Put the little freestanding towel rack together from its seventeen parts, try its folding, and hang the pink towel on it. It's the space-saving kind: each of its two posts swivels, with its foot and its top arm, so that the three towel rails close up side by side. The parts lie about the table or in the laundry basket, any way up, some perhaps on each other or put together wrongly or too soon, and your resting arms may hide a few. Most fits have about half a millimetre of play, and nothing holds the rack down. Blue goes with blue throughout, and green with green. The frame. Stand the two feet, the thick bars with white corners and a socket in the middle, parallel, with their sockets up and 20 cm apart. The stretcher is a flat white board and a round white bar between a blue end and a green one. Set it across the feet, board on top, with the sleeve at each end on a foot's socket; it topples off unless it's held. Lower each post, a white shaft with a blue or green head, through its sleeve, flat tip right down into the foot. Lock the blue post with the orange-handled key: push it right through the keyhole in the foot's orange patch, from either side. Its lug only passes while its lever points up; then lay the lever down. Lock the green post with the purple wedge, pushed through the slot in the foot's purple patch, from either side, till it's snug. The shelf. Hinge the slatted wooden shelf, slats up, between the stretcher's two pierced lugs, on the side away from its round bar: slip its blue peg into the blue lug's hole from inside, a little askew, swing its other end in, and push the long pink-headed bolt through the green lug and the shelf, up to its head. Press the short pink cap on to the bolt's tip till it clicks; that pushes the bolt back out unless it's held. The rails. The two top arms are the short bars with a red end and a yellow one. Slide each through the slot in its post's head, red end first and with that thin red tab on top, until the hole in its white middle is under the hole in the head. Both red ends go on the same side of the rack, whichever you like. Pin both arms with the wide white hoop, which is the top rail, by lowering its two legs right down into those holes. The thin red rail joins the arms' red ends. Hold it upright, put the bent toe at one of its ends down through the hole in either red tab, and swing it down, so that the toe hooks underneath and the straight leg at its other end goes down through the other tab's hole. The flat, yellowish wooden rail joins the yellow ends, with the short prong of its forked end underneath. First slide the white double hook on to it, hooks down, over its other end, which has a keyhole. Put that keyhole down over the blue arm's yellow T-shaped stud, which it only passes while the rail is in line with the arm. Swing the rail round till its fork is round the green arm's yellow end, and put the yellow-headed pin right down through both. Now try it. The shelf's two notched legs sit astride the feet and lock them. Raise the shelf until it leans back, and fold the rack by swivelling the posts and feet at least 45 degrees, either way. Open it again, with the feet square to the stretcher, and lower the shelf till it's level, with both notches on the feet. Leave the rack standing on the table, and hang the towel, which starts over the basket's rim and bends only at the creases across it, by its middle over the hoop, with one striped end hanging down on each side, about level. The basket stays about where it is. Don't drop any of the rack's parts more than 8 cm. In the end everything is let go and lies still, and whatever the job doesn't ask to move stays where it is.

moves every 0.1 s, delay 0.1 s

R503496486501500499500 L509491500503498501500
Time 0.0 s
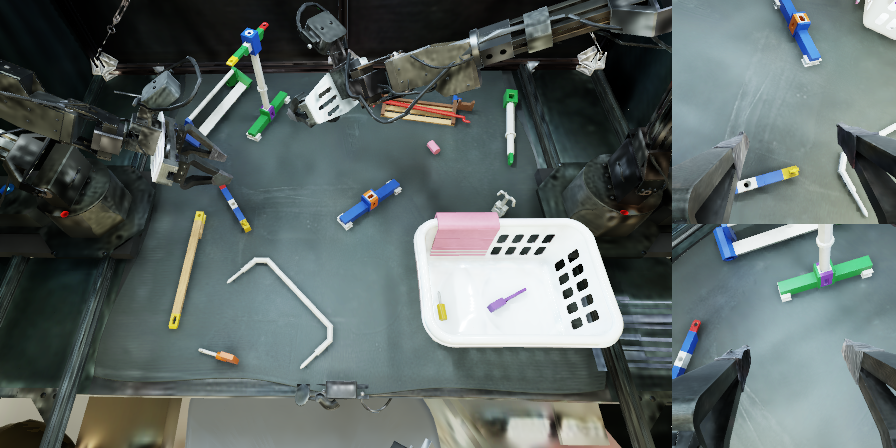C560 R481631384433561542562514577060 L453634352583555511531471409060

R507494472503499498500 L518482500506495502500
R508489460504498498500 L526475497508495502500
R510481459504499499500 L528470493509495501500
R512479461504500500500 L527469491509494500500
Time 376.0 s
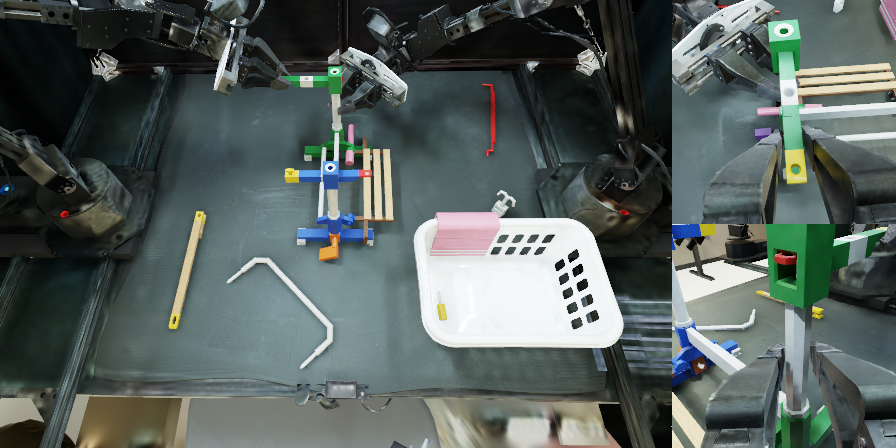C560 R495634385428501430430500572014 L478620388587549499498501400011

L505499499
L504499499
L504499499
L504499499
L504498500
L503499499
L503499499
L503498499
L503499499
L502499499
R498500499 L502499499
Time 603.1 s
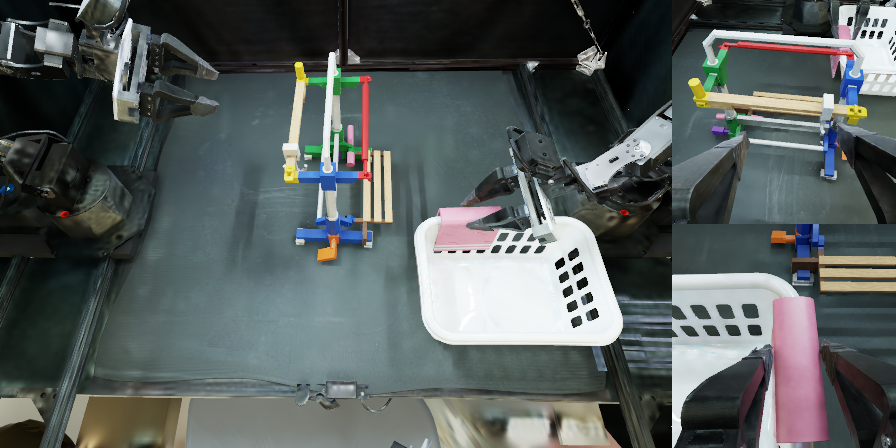C560 R547637329419558500499499600031 L458596356593536512514496401059

R498495497
R498495498
R498497498
R499498498
R499498499
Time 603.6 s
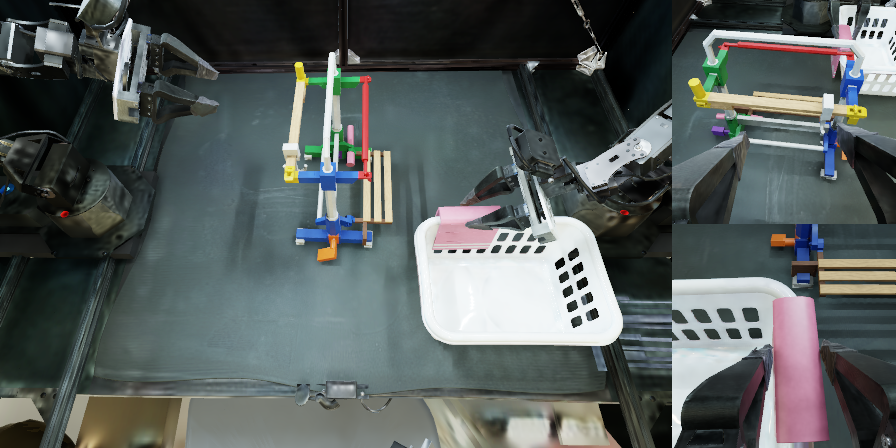C560 R547637329418558500500500600031 L458596356593536512514496401059

hold
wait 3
R497487501500501502490
R494475502501502502490
R495462503501503502490
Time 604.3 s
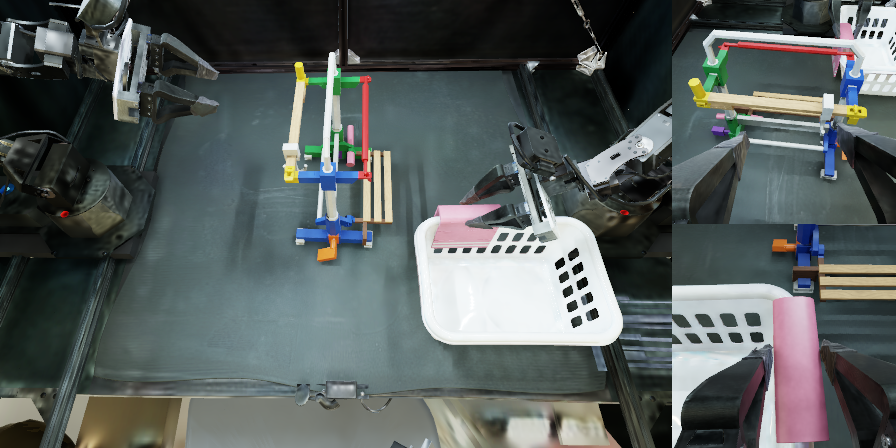C560 R546634329418557500499499600031 L458596356593536512514496401059

R498456502499503501490
R503453499498501499490
R507452495497498498490
R495450499497504498490
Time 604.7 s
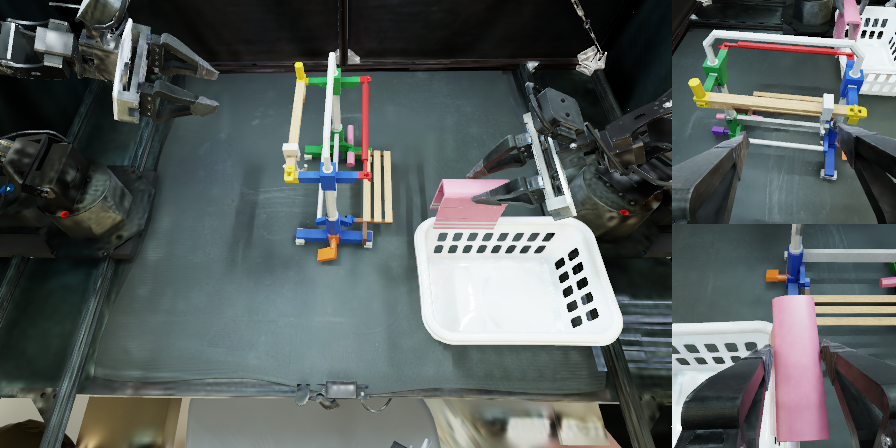C560 R545618330417556502501497600031 L458596356593536512514496401059

R482449505498510499490
R470449511499517499490
R464452516501520500490
R461456518501522500490
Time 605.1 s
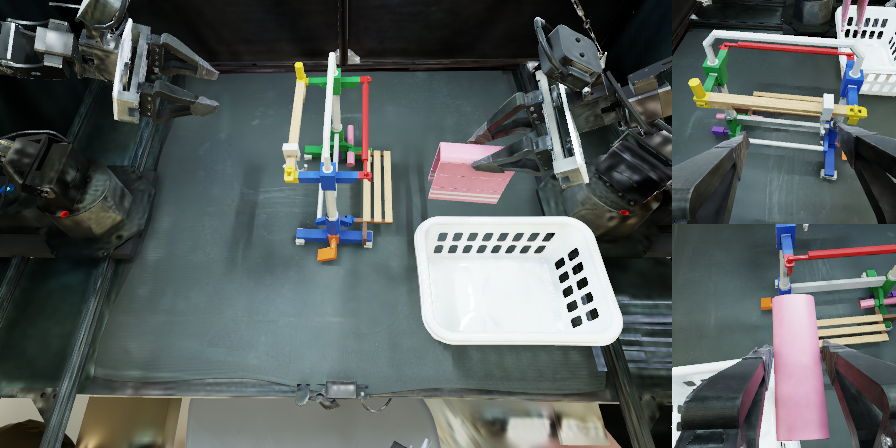C560 R539600332419557512514499599031 L458596356593536512514496401059

R461459519501523501490
R463463521501523501490
R464464522501523502490
R466467523500523503490
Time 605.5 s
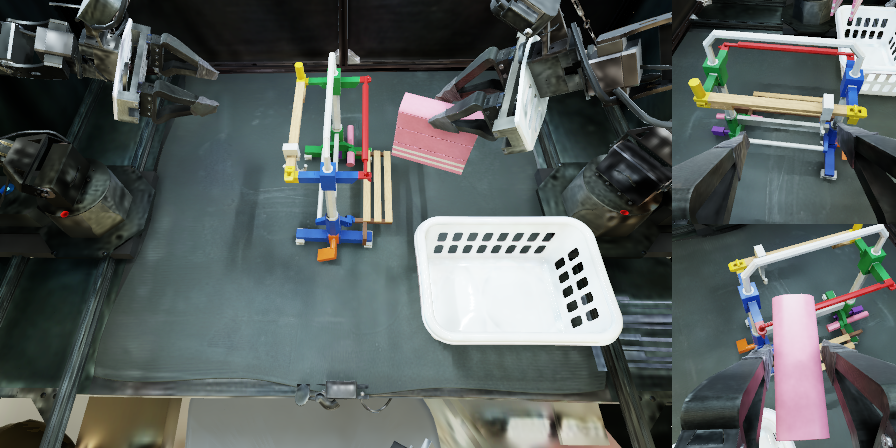C560 R525587338426557534540497592031 L458596356593536512514496401059

R467470523500523503490
R470474523500523503490
R472476524500523503490
R475479524500523504490
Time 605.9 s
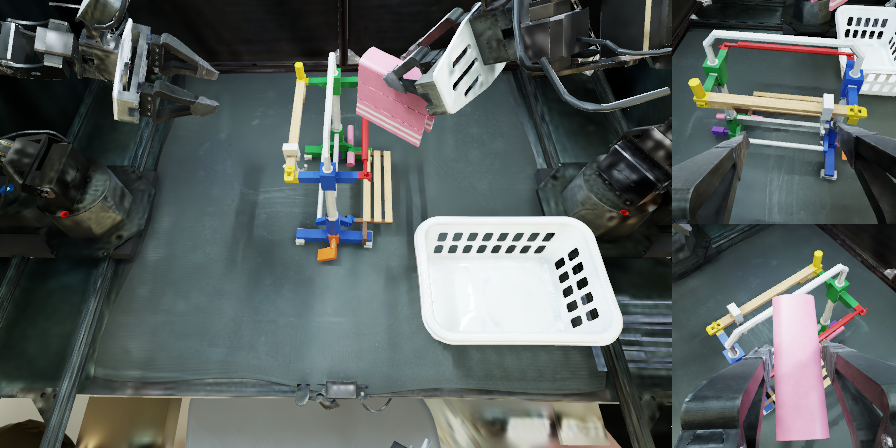C560 R513578345437556554563497578031 L458596356593536512514496401059

R477481525500523504490
R480484525499523504490
R481487525499523504490
R484490526499524505490
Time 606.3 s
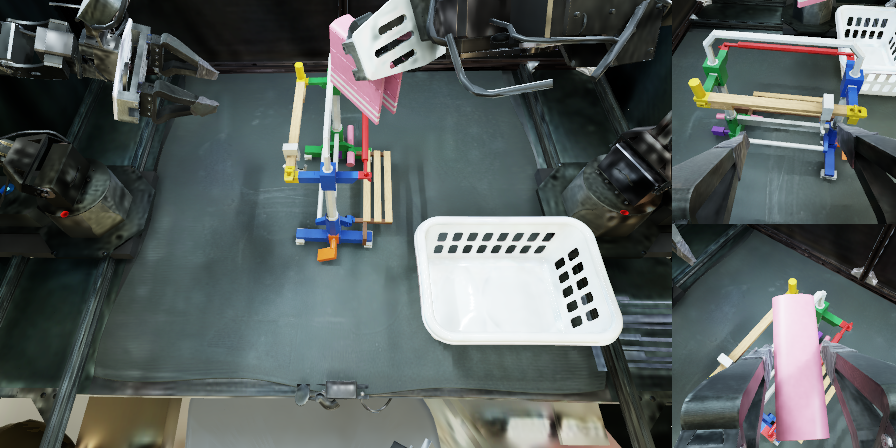C560 R504574352453555569582499558031 L458596356593536512514496401059

R487492525500523505490
R490495525500523505490
R492496525500523506490
R495500524499522506490
